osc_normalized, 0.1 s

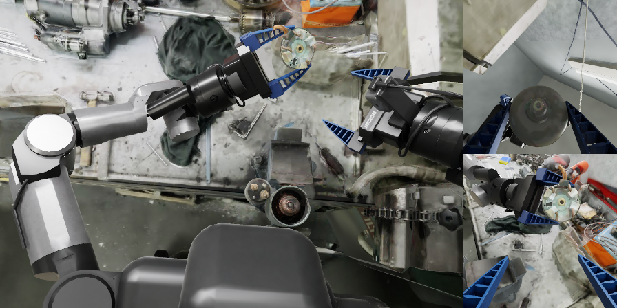R 394 -192 318, 45 66 -60, 88 -45 17, 100. L 486 -101 322, 40 -85 34, 63 52 58, 77. Camera 148 -2 983, 19 1 -98, 8 -100 0

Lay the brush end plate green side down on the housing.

[-0.182, -0.060, -0.002, -0.031, -0.014, 0.073, -0.99, 0.000, 0.000, 0.000, 0.000, 0.000, 0.000, 0.29]
